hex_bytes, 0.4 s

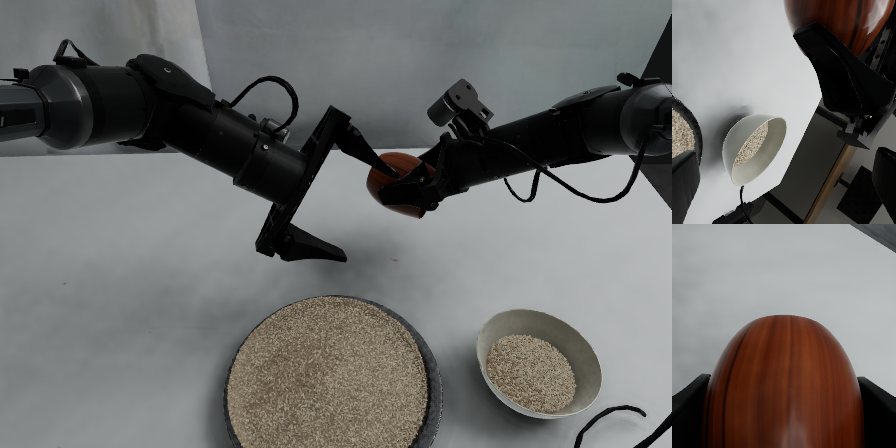R 76 364 465, -79 54 30, 46 20 86, 75. L 15 321 362, 83 56 2, 51 -77 39, 99. Camera 494, -2 69 73, 100 2 0

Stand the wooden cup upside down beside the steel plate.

8A96748B3926888761A909557FD6B96CA8A18CE000
